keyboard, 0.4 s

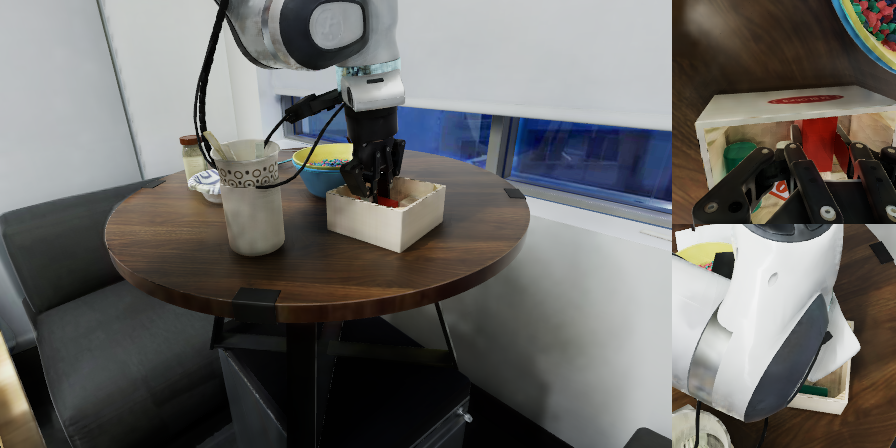R 61 228 580, 10 99 11, 66 -14 74, 32. Camera 256, -1 41 91, 100 3 0

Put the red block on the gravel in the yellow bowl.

> d1 r28 s2 x32
